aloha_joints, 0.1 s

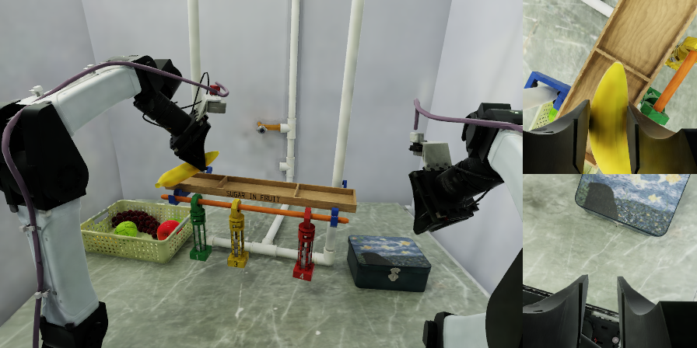R joints -21 48 65 -71 -24 -29, 181 -316 233, 65 19 -74, 29 -96 1, 25. L joints -15 94 111 -73 32 52, 337 154 309, 34 -63 -70, -94 -31 -18, 30. Camera -321 -11 520, 94 3 -35, 3 -100 0
[-0.269, 1.636, 1.932, -1.281, 0.563, 0.907, 0.34, -0.363, 0.838, 1.127, -1.245, -0.420, -0.513, 0.28]

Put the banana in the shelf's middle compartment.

[-0.366, 1.665, 2.010, -1.257, 0.614, 0.982, 0.26, -0.363, 0.838, 1.127, -1.245, -0.420, -0.513, 0.29]
